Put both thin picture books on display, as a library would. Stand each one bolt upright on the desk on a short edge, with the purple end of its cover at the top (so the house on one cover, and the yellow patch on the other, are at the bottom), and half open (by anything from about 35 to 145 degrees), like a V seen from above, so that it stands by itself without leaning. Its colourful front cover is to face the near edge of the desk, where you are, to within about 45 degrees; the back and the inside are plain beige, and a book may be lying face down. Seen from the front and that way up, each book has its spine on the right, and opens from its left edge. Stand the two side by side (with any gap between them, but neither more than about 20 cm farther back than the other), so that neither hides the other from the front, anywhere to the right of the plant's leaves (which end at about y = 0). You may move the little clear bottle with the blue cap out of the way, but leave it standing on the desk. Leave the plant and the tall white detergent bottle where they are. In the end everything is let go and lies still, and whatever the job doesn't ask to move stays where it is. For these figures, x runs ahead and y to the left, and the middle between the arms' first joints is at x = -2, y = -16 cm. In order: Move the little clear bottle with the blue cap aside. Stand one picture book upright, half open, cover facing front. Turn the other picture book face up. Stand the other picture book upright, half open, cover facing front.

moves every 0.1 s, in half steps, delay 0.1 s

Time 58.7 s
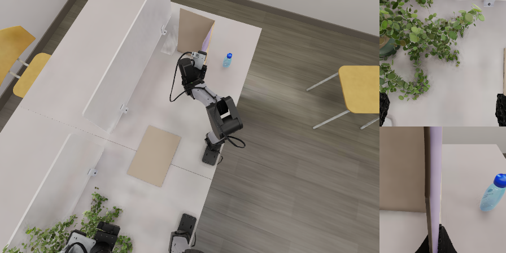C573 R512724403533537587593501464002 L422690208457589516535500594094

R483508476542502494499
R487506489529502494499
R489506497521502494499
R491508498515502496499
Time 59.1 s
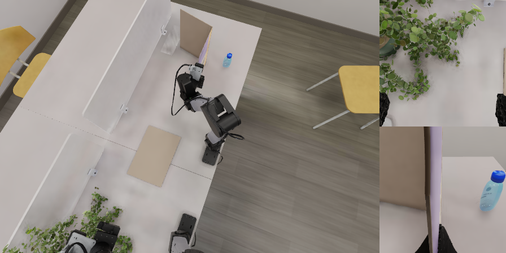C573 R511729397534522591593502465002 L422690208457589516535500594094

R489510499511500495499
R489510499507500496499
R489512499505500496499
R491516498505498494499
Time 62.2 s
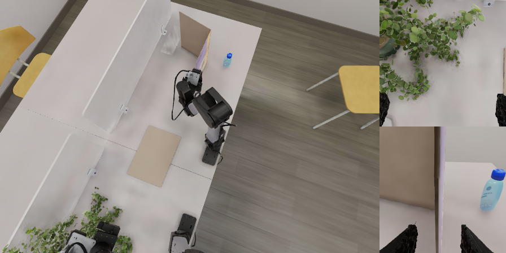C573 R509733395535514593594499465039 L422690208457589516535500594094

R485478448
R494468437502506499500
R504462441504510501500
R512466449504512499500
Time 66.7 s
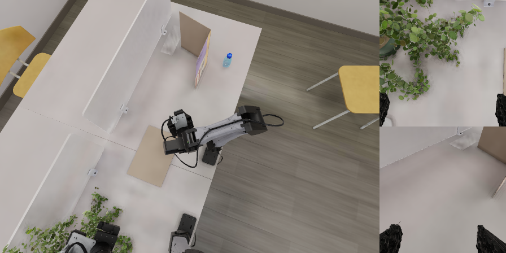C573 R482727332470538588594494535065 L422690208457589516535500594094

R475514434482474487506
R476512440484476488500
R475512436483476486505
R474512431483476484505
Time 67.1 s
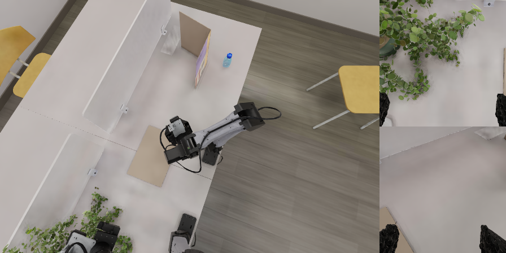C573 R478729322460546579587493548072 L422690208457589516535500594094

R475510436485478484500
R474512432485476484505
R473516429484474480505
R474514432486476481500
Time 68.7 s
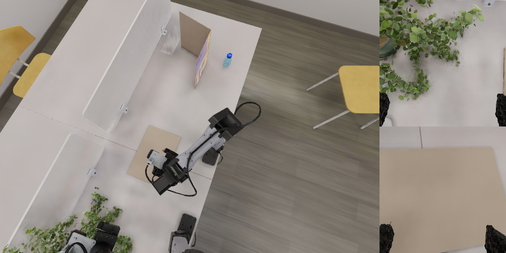C573 R462738280451577542547483587079 L422690208457589516535500594094

R473516429494478481500
R478514440494484487500
R482512445496490493500
R479512442496492495500
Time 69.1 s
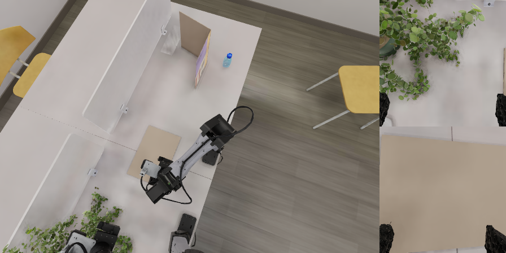C573 R458740271454581536538482591079 L422690208457589516535500594094

R480512445496494495500
R483510455496496495500
R485508463
R488508466
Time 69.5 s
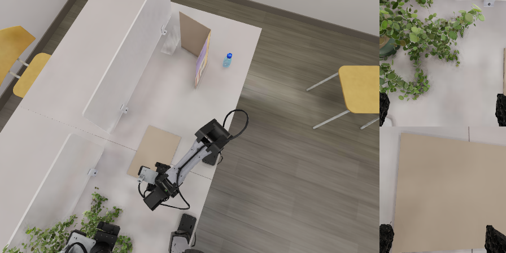C573 R455741265453581534535481592079 L422690208457589516535500594094

R489510468
R491510467
R491510469
R495508474
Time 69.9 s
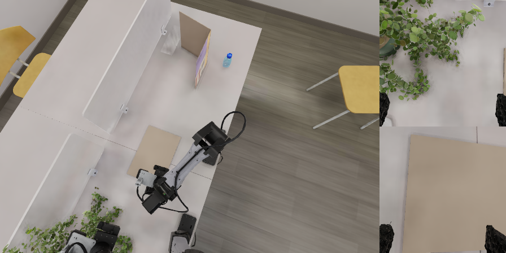C573 R454742262453581534534482592079 L422690208457589516535500594094

R497508482
R498508486
R499508488
R499510488
R501510487
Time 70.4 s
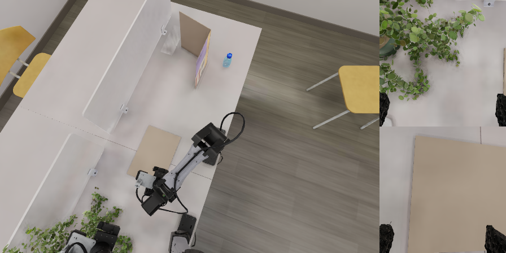C573 R453741261453581533534482592079 L422690208457589516535500594094

R502508491
R503504495
hold
hold
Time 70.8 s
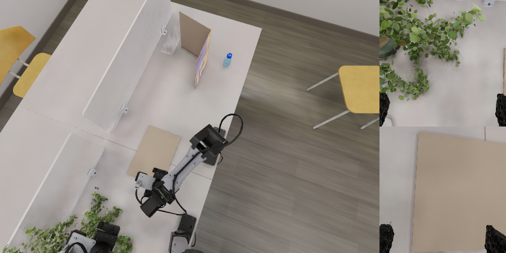C573 R453742259454583533534482592079 L422690208457589516535500594094

hold
hold
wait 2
R503530495
R504556493
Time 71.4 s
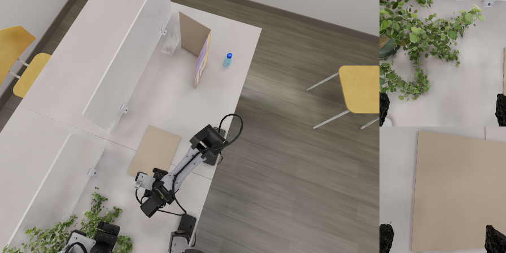C573 R453743259455583533534482592079 L422690208457589516535500594094

R505556494
R503562497499502502500
R497554497497504505500
R496552495495504506500
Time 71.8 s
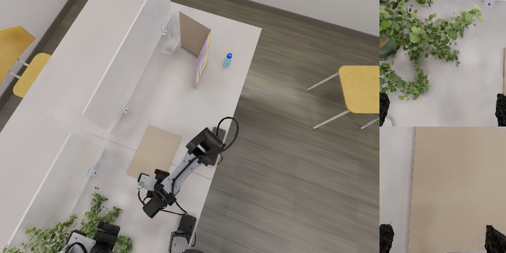C573 R455750259457583535534479592079 L422690208457589516535500594094

R497550497497502505500
R498536499495502506500
R496530499495500506500
R496528501
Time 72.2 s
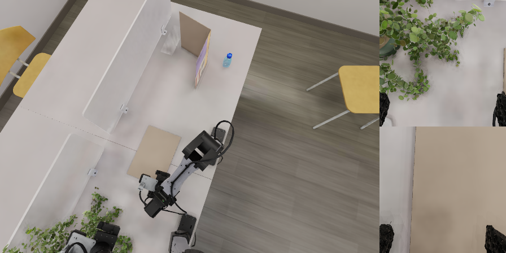C573 R455756258456583535535480592079 L422690208457589516535500594094

R498528501
R499530502
R499530502
R499524504
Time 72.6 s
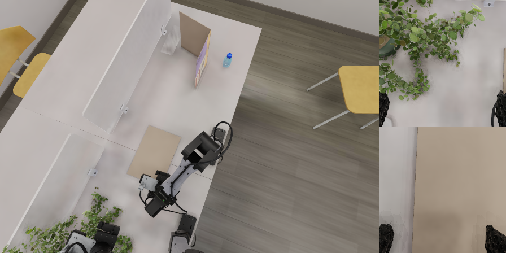C573 R454758258456583534535481592079 L422690208457589516535500594094

R501522504
R501522504
R501520504
R502518506
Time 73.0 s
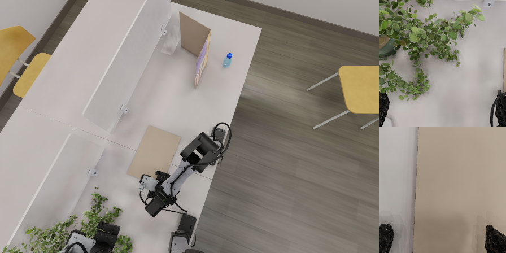C573 R454760258455583534535482592079 L422690208457589516535500594094

R502514506
R502512506
R502514506
R502514506
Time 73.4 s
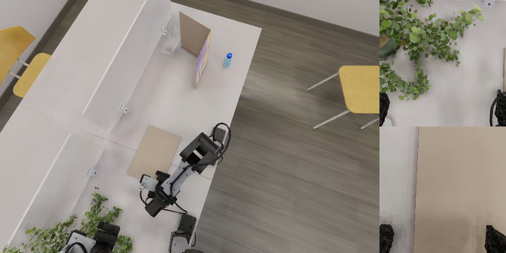C573 R454761258455583534535482592079 L422690208457589516535500594094

R502510506
R502508506
R504508505
R504508505
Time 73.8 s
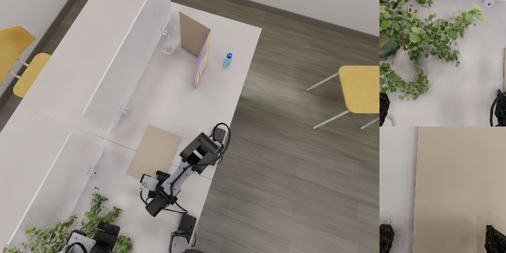C573 R454761258454582534535482592079 L422690208457589516535500594094

R504508507
R504508507
R504508505
R506508507
R506508507
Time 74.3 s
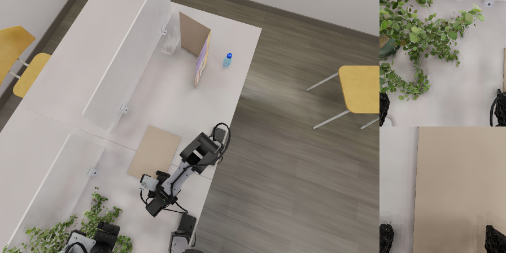C573 R454761258454582534535482592079 L422690208457589516535500594094

R506508507
R506508507
R510502512
R513496517
R518494526501496496500
R525492535503494495500
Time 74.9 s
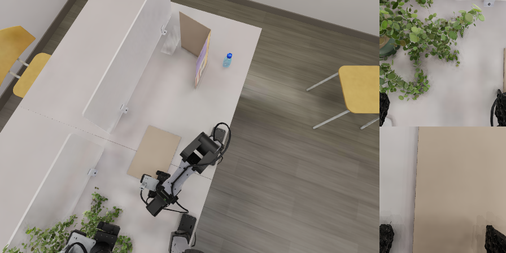C573 R454761258453582533536484592079 L422690208457589516535500594094

R535490548504490493500
R539488555504486493500
R542488561505480494500
R544488564503476495500
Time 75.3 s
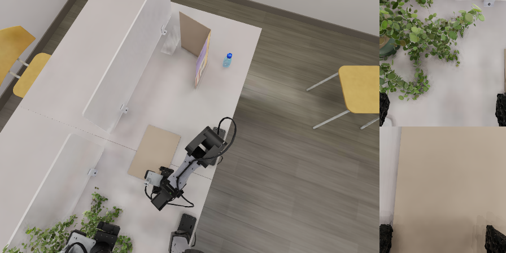C573 R459761263452582530532484593080 L422690208457589516535500594094

R541488563503474497500
R537488562503472497500
R531490558503472497500
R529490558502470499500
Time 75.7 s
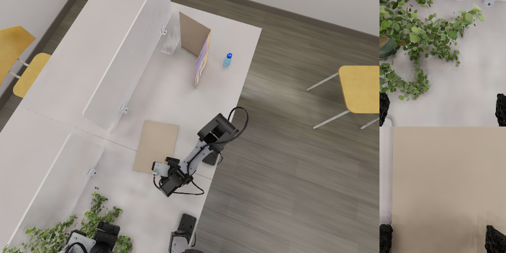C573 R466761274450583526521483596080 L422690208457589516535500594094

R527490559502470499500
R525492559502468499500
R521494552504470499500
R517496543504470499500
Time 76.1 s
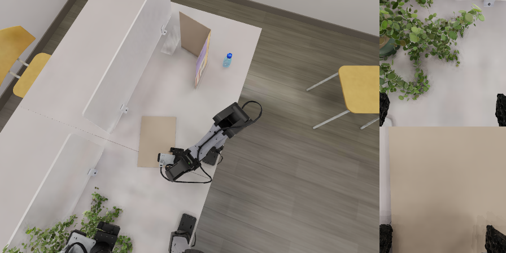C573 R472761284448583520510484598080 L422690208457589516535500594094

R512496536504472499500
R509498524504478499500
R508498521504480499500
R507498519504482499500
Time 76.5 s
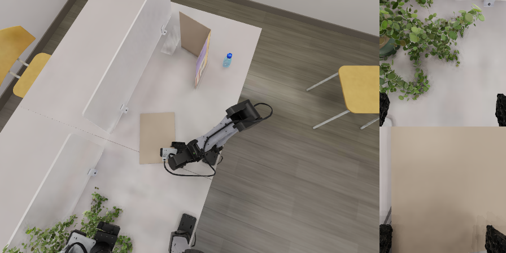C573 R474761290446583514501484599080 L422690208457589516535500594094

R511500522504486499500
R511500522506486498500
R511500522506488498500
R511500524506488498500
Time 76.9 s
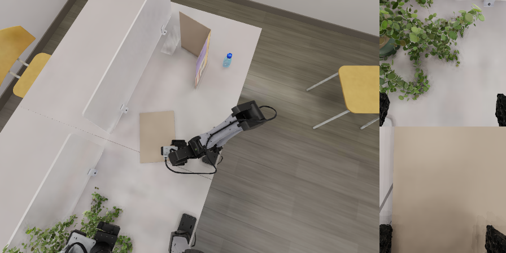C573 R475761292445583511496484599080 L422690208457589516535500594094

R513502523506488498500
R511502518506490498500
R510502512505492496500
R509502508505494496500
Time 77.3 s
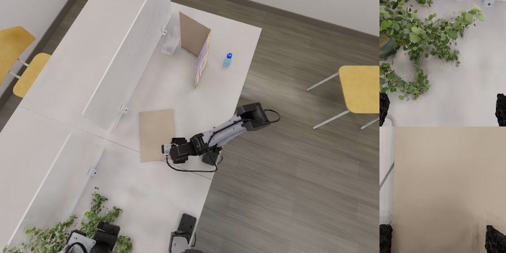C573 R475761294444582509493484599080 L422690208457589516535500594094

R509502508505496496500
R509502508505496496500
R509502508505496496500
R510502507
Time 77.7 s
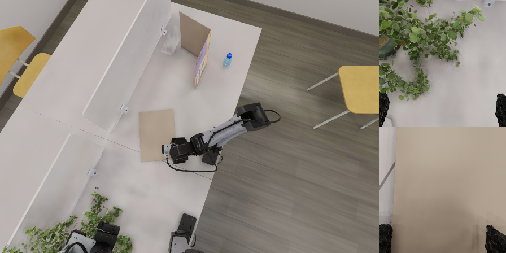C573 R475761294444582509492484598080 L422690208457589516535500594094

R509502508
R506500505
R503502503
hold
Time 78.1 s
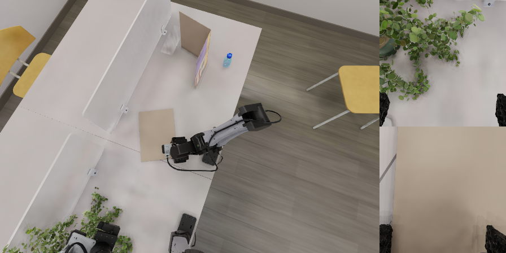C573 R475761295444582509490483598080 L422690208457589516535500594094

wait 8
R505494488
R505486474
R505458465497502497500
R502428458493502496500
R476400488482506497500
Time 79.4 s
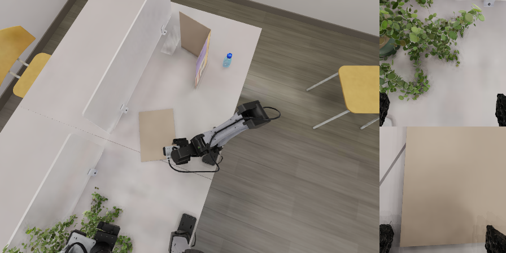C573 R478760293448585511488480597080 L422690208457589516535500594094

R451382516473506500500
R437406543467504501500
R437436541468490505500
R436462531471478506500
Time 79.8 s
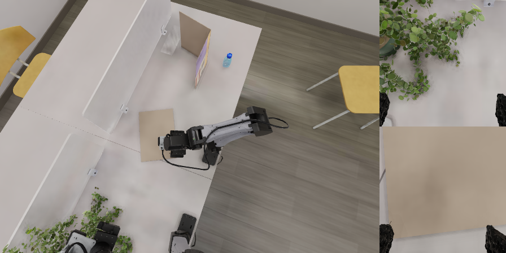C573 R475748302454588511499488599080 L422690208457589516535500594094

R440468507476474511500
R425458513478476523500
R414448525478478531500
R399446548477484536500
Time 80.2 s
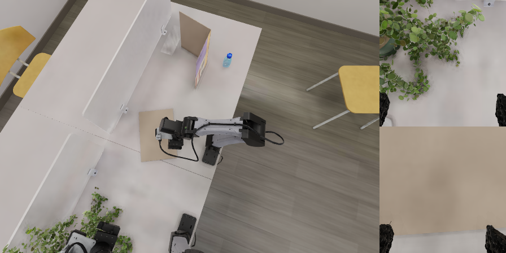C573 R473750309463593500497499600080 L422690208457589516535500594094

R402446535484484538500
R396444536487482543500
R392442546489482547500
R386442568487488549500
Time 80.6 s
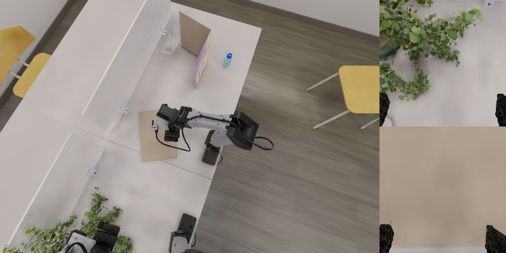C573 R468750316461591490497510599080 L422690208457589516535500594094

R397442555493488548500
R397442555495488549500
R395442562496488551500
R390442573497490553500
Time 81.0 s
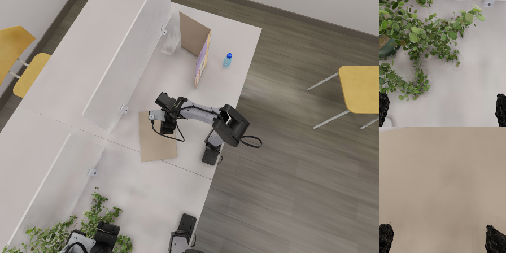C573 R462750324455588484497516599080 L422690208457589516535500594094

R400444566500492550500
R406442556503490547500
R413442550506490542500
R417444551507492540500
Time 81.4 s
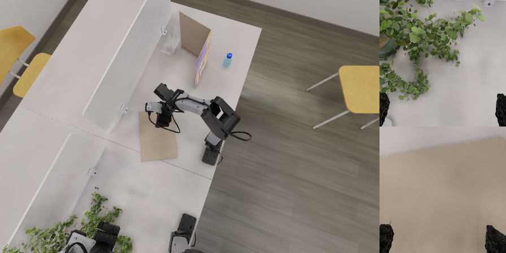C573 R455749333446582480496522598080 L422690208457589516535500594094

R422446547507492538500
R429448541506492536500
R432450538508492533500
R435450535507492531500
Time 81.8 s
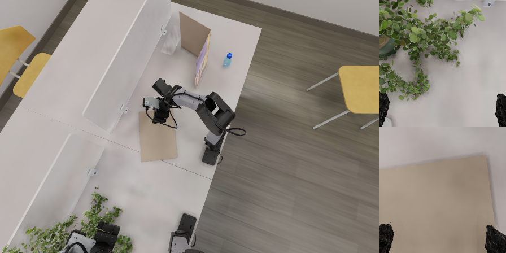C573 R451748338442579479495522597080 L422690208457589516535500594094

R437452535509492531500
R437452535509494531500
R439454534506494529500
R442454529506494529500
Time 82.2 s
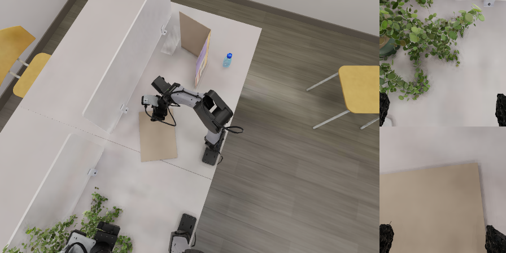C573 R449748340441578479495522597080 L422690208457589516535500594094

R445452526508494529500
R450454521508492529500
R449454519508492529500
R449454519508494527500
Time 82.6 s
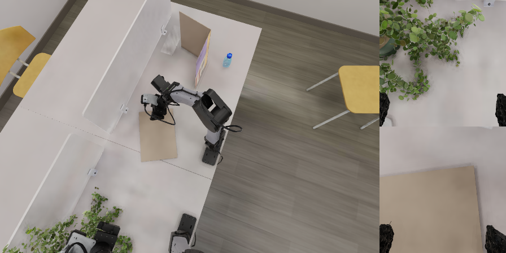C573 R448748342441578479495522597080 L422690208457589516535500594094

R449454519508494527500
R453460518507494525500
R466472512506496519500
R479486508503498512500
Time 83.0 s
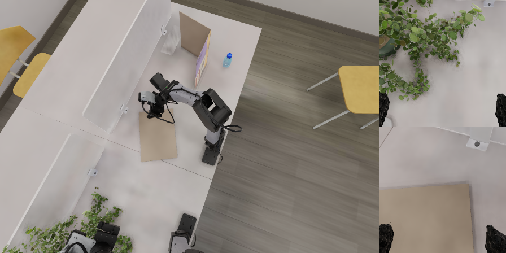C573 R444744343435573479491520598080 L422690208457589516535500594094

R488492503504498505500
R495496504
hold
hold
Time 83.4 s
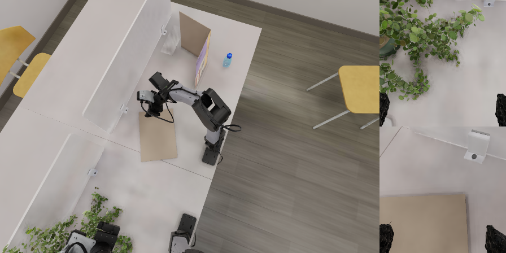C573 R442742344432570479489518598080 L422690208457589516535500594094

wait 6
R502504499
R502504499
R504532499
R506558498
R507560496
